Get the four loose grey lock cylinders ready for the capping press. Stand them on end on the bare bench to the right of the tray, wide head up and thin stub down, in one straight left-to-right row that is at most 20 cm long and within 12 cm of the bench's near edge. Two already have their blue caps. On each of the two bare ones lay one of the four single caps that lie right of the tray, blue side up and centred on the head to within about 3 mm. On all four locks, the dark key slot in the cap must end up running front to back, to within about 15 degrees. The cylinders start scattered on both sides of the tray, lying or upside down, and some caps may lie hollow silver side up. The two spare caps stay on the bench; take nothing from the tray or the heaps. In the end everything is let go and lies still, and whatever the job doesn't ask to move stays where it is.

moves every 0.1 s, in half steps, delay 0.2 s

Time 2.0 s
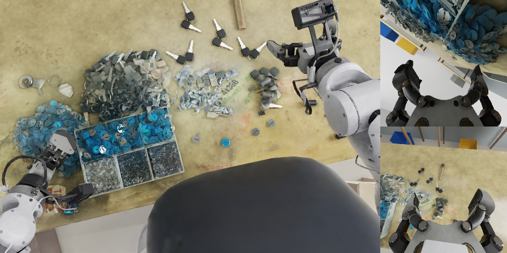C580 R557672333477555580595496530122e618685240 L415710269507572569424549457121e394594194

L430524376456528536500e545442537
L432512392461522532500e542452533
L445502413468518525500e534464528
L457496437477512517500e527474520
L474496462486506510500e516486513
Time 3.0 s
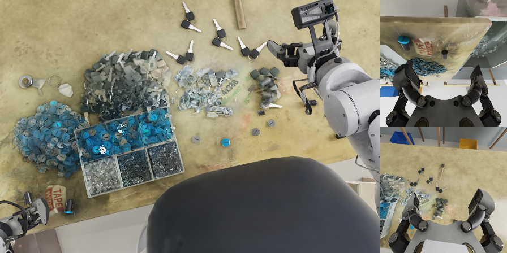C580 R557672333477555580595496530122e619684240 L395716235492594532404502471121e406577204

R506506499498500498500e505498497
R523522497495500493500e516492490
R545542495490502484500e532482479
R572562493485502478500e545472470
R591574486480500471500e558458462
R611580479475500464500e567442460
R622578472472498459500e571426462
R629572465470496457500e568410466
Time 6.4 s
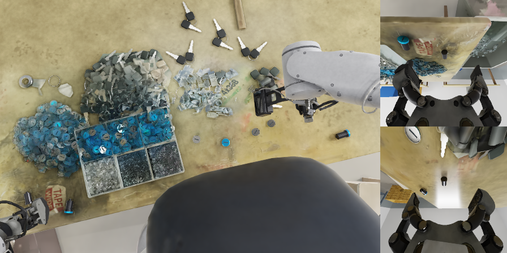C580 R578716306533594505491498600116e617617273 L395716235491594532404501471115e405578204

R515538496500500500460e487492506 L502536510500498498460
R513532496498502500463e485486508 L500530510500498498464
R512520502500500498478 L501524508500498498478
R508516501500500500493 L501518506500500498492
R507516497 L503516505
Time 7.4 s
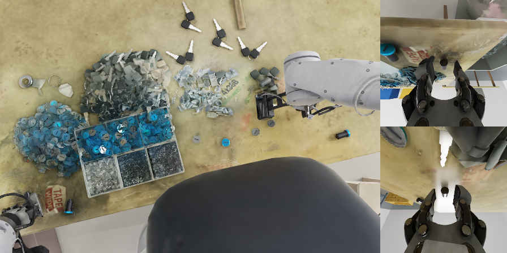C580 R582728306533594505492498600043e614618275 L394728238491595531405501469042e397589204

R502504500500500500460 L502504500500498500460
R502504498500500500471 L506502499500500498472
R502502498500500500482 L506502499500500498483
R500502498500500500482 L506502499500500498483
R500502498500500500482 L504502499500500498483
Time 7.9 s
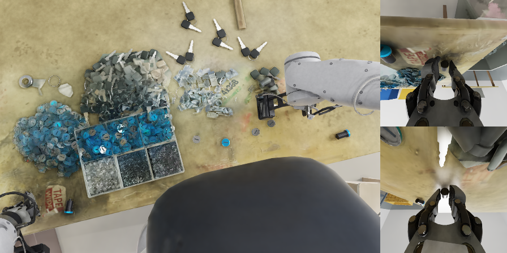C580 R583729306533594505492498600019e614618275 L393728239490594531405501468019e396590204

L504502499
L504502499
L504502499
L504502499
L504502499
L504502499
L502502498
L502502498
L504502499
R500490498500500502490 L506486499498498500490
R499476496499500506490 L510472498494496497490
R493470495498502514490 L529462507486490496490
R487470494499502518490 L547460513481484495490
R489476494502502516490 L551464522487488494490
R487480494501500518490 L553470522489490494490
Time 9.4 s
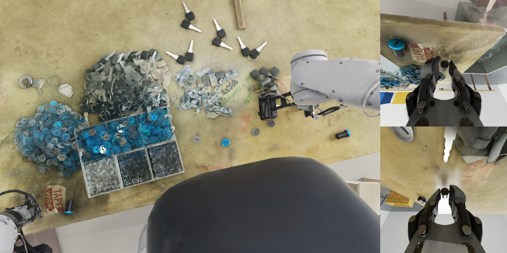C580 R582725305527596503492499600019e618616273 L398724238491597523408501462019e399585204

R483482491499500520490 L560474517485488492490
R483480489499502522490 L569472523483488489490
R481482489501502522490 L567474522485486492490
R481486489501502522490 L569476523485488490490
R480488487499502522490 L574480519486488488490
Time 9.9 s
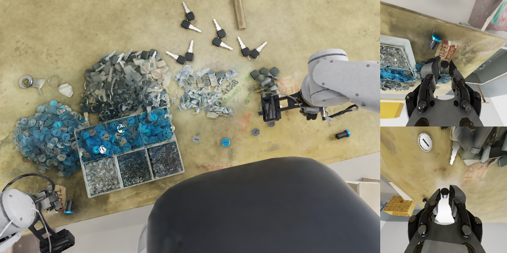C580 R578722301510599502492499600019e626616265 L412717241496600506414500449019e402582205

R489490494500502512490 L544486517493492495490
R486490496502502512490 L546488515491492493490
R481490491501500518490 L561486513485488490490
R480490487499500522490 L572482521486488488490
R489492494500502514490 L546488515491492493490
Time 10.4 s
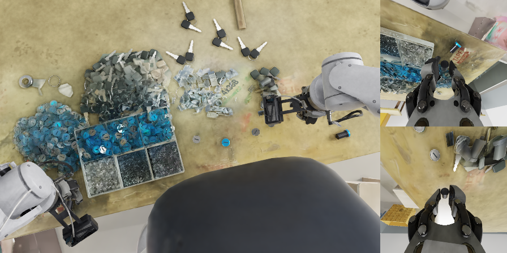C580 R574720298495600501494499600019e633619258 L427713244504600494420499440019e401584209

R489492494502502514490 L544490515493492493490
R481492491501500518490 L558488515487488490490e523494546
R478494486499500522490 L568486519486488488490e532490557
R487496494500500514490 L539492512491494493490
R489496492500502512490 L541494512491492493490
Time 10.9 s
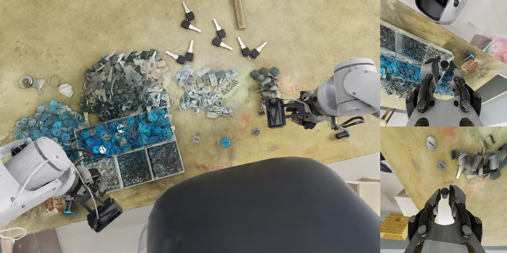C580 R569719294477597500494499600019e638624251 L445709247517597482428500431019e403586219

R482496487499500518490 L559492513488486488490e528496545
R478496484499500522490 L570490519488486486490e535496550
R489498492500502512490 L539496510493494493490
R489498492500502512490 L541498510493494493490
R484498487499500518490 L559496513488488488490
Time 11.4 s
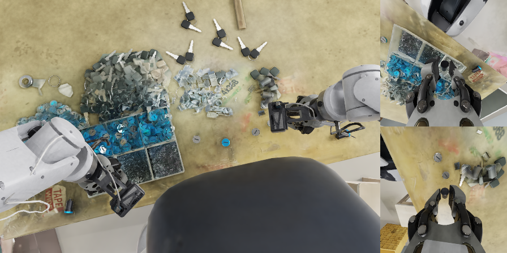C580 R565719292465594499494499600019e641628246 L457707250527593476435499424019e409585228

R482498483499500522490 L570494519488486484490
R482500483499500522490 L570498517488484484490e530510543
R482500483497500522490 L573500515488486484490e532512543
R484500483497500520490 L567502514488488486490
R488500486499500520490 L570504517488486484490
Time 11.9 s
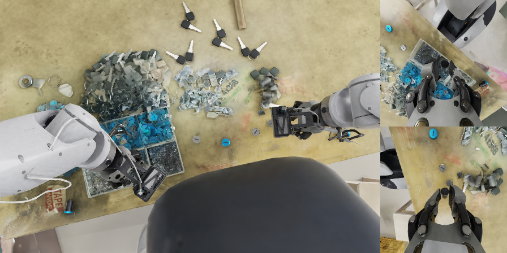C580 R560719288450586498494498600019e644632240 L473706253542586471444499417019e413588236

R488500486499500522490 L572506517491484482490
R490500486497500520490 L573506515491484482490
R497502491498500510490 L542504506493492491490
R497500491498500512490 L541506508496492489490
R492498487499500518490 L560508515494488485490
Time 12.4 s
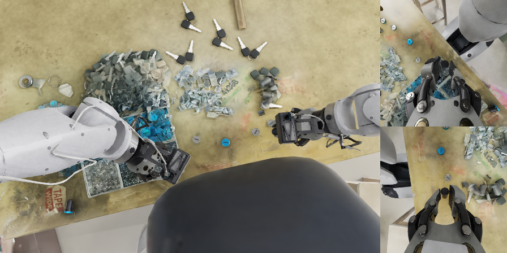C580 R556719284435576496493499600019e645635236 L490707257557576470456498410019e417595245

R494500485497500520490 L571510513491486482490
R497500491498500512490 L545508507494492489490
R501500492498498510490 L543510509496492489490
R498496488499498518490 L562510516494486485490
R498500486497498520490 L573512513493484483490
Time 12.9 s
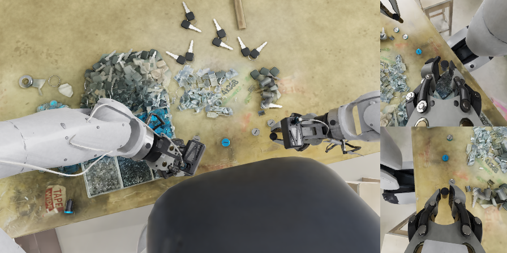C580 R554718280425565494491499600019e646636233 L505709260570566473466498406019e420604251

R501502492498500512490 L545508507496492489490
R501502492498500510490 L545510507496492487490
R498498488498498516490 L560512515496486483490
R500500484497498518490 L571518511495484481490
R502502490498498512490 L548512505496490487490e533524521
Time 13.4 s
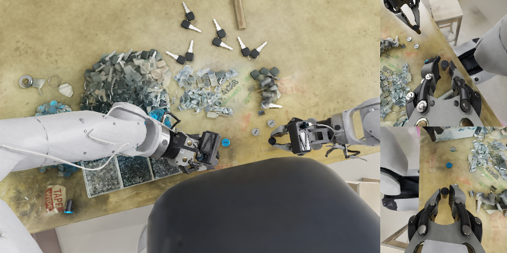C580 R553718277416554492490499599019e646636233 L518711263580557479476498403019e423612256

R503506492498498510490 L546514505496492487490e539522522
R502504490498498514490 L556520515498488486490
R502508486496498514490 L561524511496486485490
R501508492499498508490 L544514503498492490490
R503510494499498506490 L534516503498492490490e544516515
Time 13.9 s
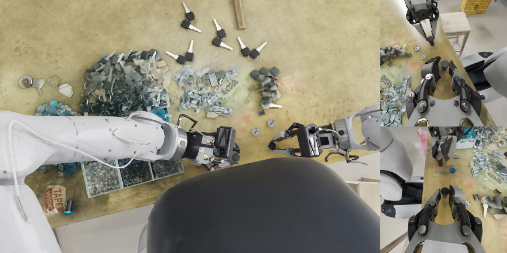C580 R553718274410542490488499599019e645636236 L533715267589544488487498401019e430622261

R501508496499498508490 L531516507500492490490e552512516
R503512494499498506490e486490536 L524526502499496494490
R501510496499498504490e487490534 L520520503499494494490
R502506498499498504490 L518514503499494496490e537508508
R500502502 L514506500e545494511
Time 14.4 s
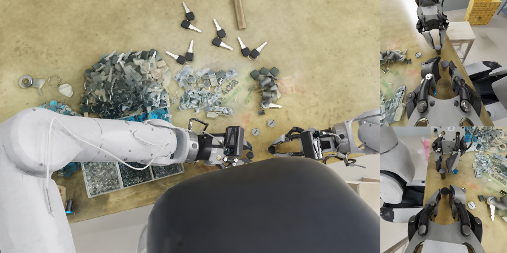C580 R553720272407535488487500599019e643635243 L541719268593536494494497400019e438629264

R502510500 L504512501502502500490
R500510502 L500516502
R500510502 L500518500e532500505
R499508504e485492530 L498518498500500500490e538496506
R499506506e483490532 L496518497
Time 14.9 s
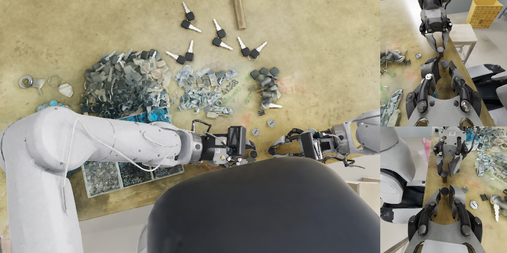C580 R553722271407533487486500599019e641634247 L544721269594533495496497400019e444630265

R500506502500498500520 L494514499502500502521
R499502504500498500520 L496510499500500502521
R499502504500500500517 L496506499500500502516e524490504
R499498504 L496506499e524490504
R499498504 L496506497
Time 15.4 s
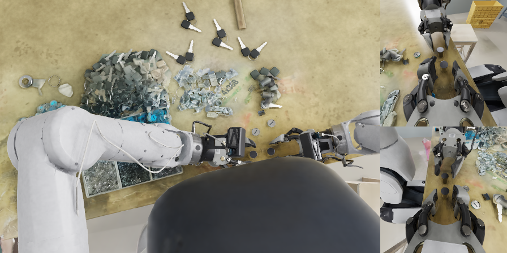C580 R553723271407533487486500599036e639633251 L544722269595532496497497400036e448630266

R499498506 L496504499
R499498504
hold
hold
hold
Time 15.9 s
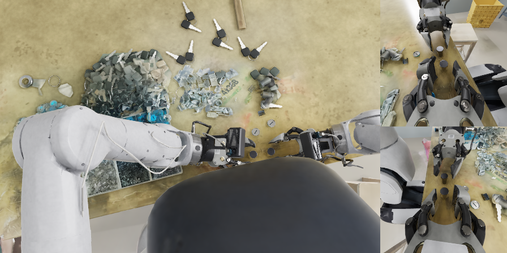C580 R553723272406533487486500599038e639633251 L544723269594533496496497400037e451629266

hold
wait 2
R508488503500504498500 L492492501
R517478507501506496500 L486484500500504502500
R522476528501520492500 L476478500501508506500
R525478550502532488500 L472478500503510509500e514448498
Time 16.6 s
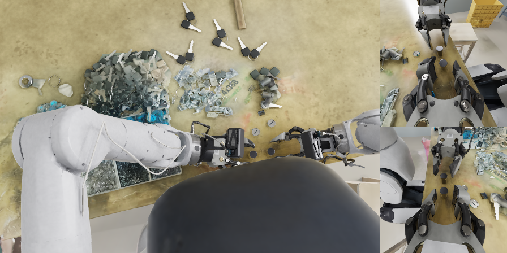C580 R554722272407534488487501599038e640633247 L543722268594533495496497400037e451627266

R520480568504538488500 L462480496502514512500e517442496
R514482579505540491500 L459480492502518514500
R515488573503538490500 L455480493504520515500
R517494563500536488500 L453484491506520515500
R516500553496536485500 L453484491506520515500
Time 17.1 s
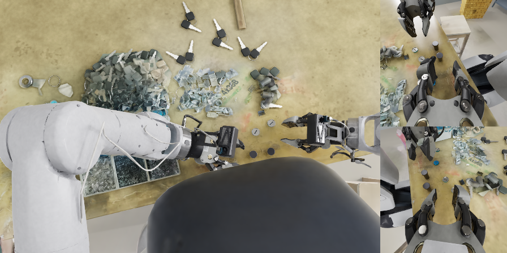C580 R560719286412546514515500599038e647643222 L533718267589543484484496401037e453615265

R514500551496534483500 L451484486504520515500
R514498543494534485500 L451486488506520515500
R512498538492534485500 L450488486506522515500
R511498532492532487500 L449488488506522513500
R510496528490532486500 L449488488508520513500e494466487
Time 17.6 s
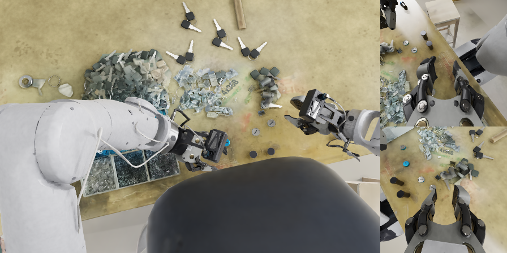C580 R566720300430560538547499588038e646646216 L519715263578556471466497406037e454604262

R510496526490532486500 L448490486508520515500e492466485
R509494524490530486500 L449488488508520513500
R509494522488530486500 L447488490508520511500
R505494517486530488500 L445490488508520511500
R506494515486530488500 L444492485510520514500
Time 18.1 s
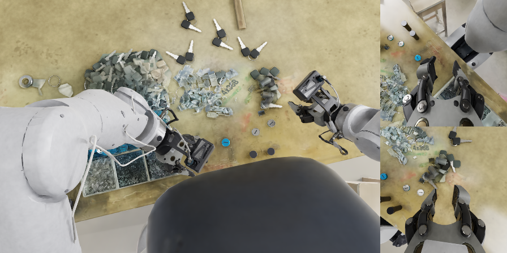C580 R571719308453572551573499569038e647644219 L505713260563567461449498414037e454595259

R508496513486530488500 L444492485510520512500
R508496511486528488500 L442492485510520512500
R510496512483528489500 L440494485510520512500
R511496510483530489500 L438494484510522512500e493474483
R514494514485530490500 L438496484511520510500e491476482
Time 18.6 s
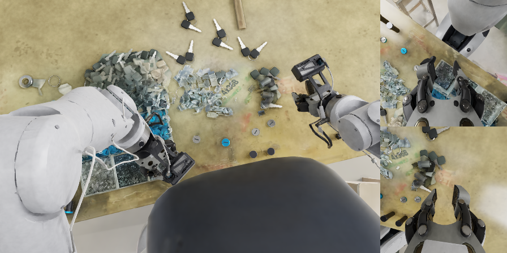C580 R574719311476583550590500543038e646636233 L489712256547577458435498424037e455588255

R513494510483528491500 L439496487511520508500
R515494508483530493500 L438496484511520510500
R515494508483532495500 L438496484513520510500
R515496506483532495500 L438498484513520510500
R517496507482532497500 L438500484513520508500
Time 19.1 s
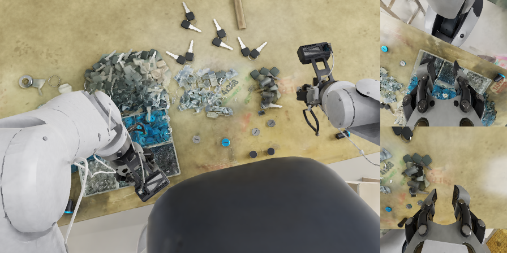C580 R578717313495592539599499514038e641626247 L472711252532585458421499438037e454582251

R517496505484532500500 L438500482513520508500e489480482
R520496501484532500500 L440500483513520508500
R521496497482532501500 L444498485513520506500
R521496495481534503500 L444500483513518506500
R526494500486534502500 L444500483515518506500
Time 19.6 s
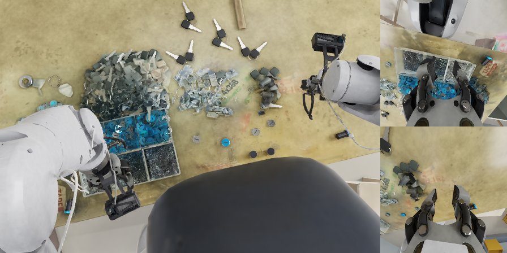C580 R582716312505597522599499483038e637622253 L456711249517592465411499454037e454577246

R531492497486532500500 L444500481516518504500
R531492493486534502500 L446500484516520504500
R534492489487534504500 L446502484516518504500
R537494485487534504500 L448502484516518504500
R538496479487534506500e500472484 L448502482514518504500
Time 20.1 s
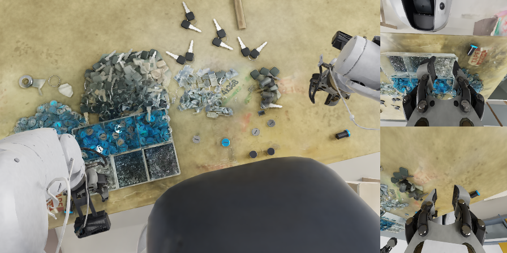C580 R587715309504600505589499453038e633613255 L440712245507597477404500471037e453573242

R540496478489536506500 L450502482514518502500
R545494472489536506500 L452504485516518500500e471496491
R544496466488536510500e516484462 L452504483516518500500e465498491
R547496461490538511500 L454504483516516500500
R551498459493538509500 L454504483516516500500
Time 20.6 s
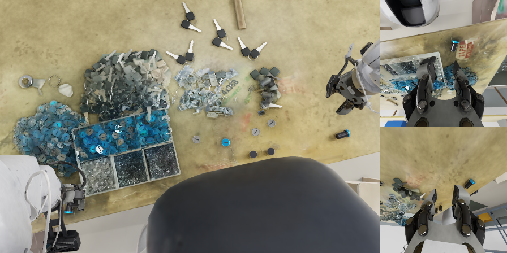C580 R595714302495600492570498428038e635608250 L427712242501600491401500489037e449572241

R543500456495534509500e514480450 L466506485512514500500
R536498461497528508500e497462465 L477506488508510499500
R537496467497522504500 L483506491506508499500
R525498482498512502500 L489504494
R517502482498510502500e479462507 L493504495502502498500
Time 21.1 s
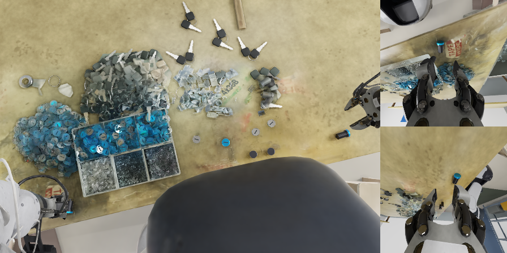C580 R604713292483598490546499411038e638604239 L417713239500600503400500502037e442573240

R517502482498512502500e470452514 L494506499502504498500
R526504476494510497500 L494506499502504500500
R519504481496508499500 L496504501
R512502486498508502500e480474509 L498504500502502498500
R512502488498506502500e475470516 L498504500
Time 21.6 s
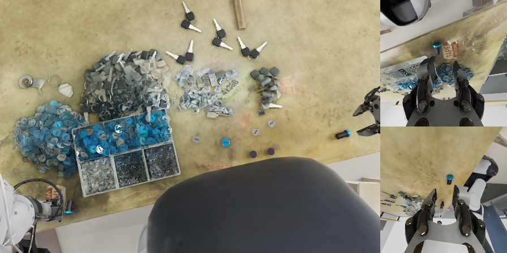C580 R608714288479597490537498407038e635596239 L415714238501600505400500505037e439574240

R516508486496504497500 L498506500502504500500
R512512490498506500500 L498508502
R507512493 L498508498502504498500
R505508495e492494511 L500506500
R505502497e490492511
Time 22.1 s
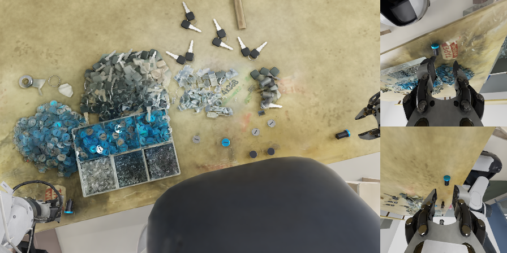C580 R610715286477597491532498405038e632593240 L414715238501600507400501507037e438575240

R507500495
R505502497
R505502497
R505502497
hold
hold
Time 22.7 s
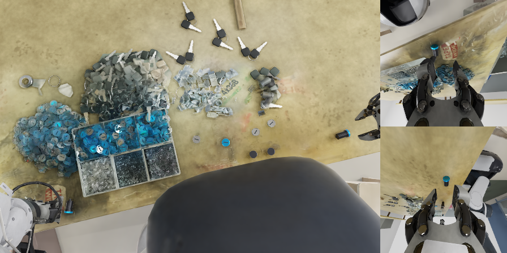C580 R610715286477597491531498405038e631593241 L414716238501600507400501508037e436576241

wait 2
R496516497 L511512492
R493532495 L523526481
R487538494 L530536474498498500500
R487536494 L523536479
R488532496 L521532483
R488526496e502516514 L516526486
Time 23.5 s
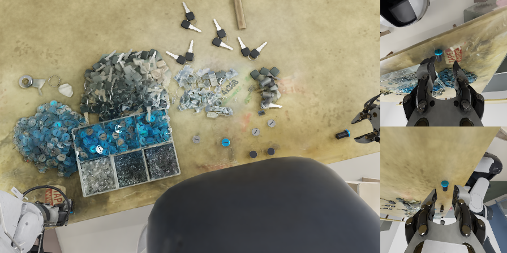C580 R610721285478597490532498405038e633596243 L417721236500600508400500508037e434580244

R490520498e500512514 L514520488
R494514497 L509514491
R496512499 L505512495
R494512499 L502514498
R494510501 L502514500
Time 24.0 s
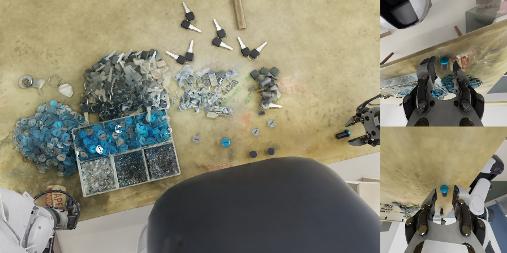C580 R608727284477597490531498405038e633600245 L420726233501600507400500508037e430586247

R494510501 L502514500
R494510501 L500510500
R496506501500500502463 L500506500500498498463
R498502502500500502463 L500504500500498500463
R498500502500500500476 L500502498500498500476
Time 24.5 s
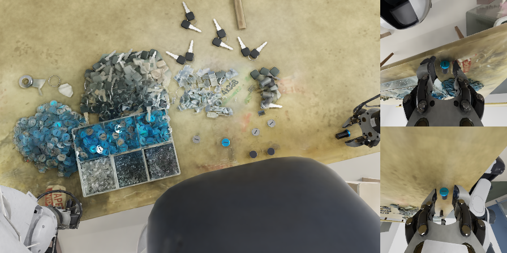C580 R607729284477597490531498405032e634602246 L421729233501600507400500507031e429589248

R496500499500500500482 L500500498500500500482
R496500499500500500482 L500500498500500500482
R496502499500500502482 L500500498500500500482
hold
hold
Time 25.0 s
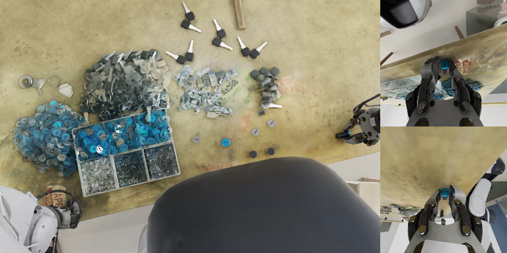C580 R607729284477597490531498405020e634602246 L421729233501600508400500507020e428589248

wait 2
R500488500500496498490 L499492494496500499490
R500476500501492496490 L500484490492498499490
R495470503503480492490 L497474493494498499490
R493474505506468489490 L496470499496500499490
R485478508508462489490 L492456513
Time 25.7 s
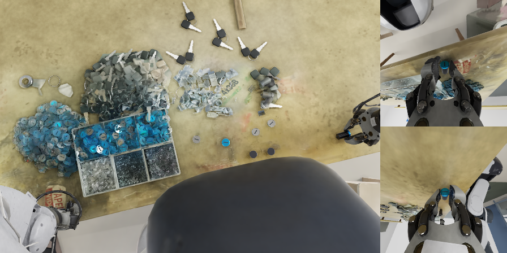C580 R607727284479597489536497407020e633600246 L421728232502600504400502506020e430586247

R483482507508462489490 L488444526498502502490
R481486505507464491490 L487440532
R483488505507462491490 L489442531503502505490
R483490505507462491490 L492446527506500503490
R481490505507462491490 L496450524
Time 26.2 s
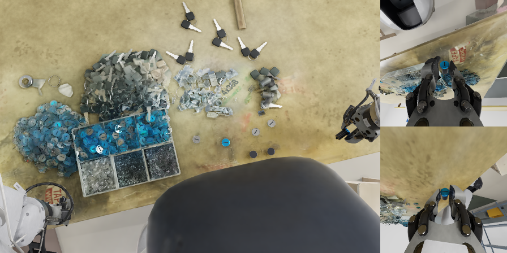C580 R604723285492599491564498423020e629595248 L420716236503600502400502507019e439575241

R481492505509462491490 L495460519506500503490
R481492505511462492490 L496468516506500503490
R481492503511462494490 L498476510506500501490
R481492503511462494490 L498480510506500501490
R483492505511464494490 L499488504
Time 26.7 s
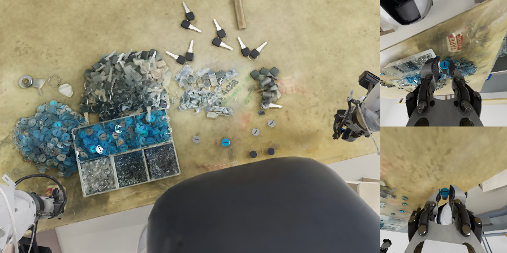C580 R600721286501600499586498449020e624591251 L420706241502600506400501507019e446567233

R481494503511462496490 L498494502
R481494503511462496490 L498498498
R482494501513464496490
R484494502512464498490
R484496500512464500490
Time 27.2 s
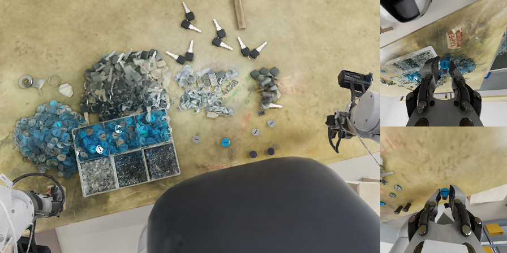C580 R596720287504599511598498481020e620587252 L420704242502600508400501507019e447566231

R486494502514464500490
R486494498514464500490
R486496498514464500490
R486496498514466500490
R486496496514466502490
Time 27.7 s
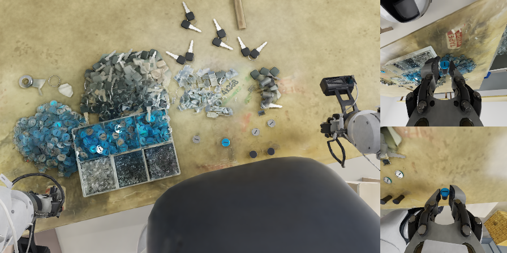C580 R591719288497597524599499515020e618585252 L420704242501600508400501507019e447566231

R487496494514466504490
R487496494515466506490
R487496494515466506490
R489498492513468508490
R489500490513468508490
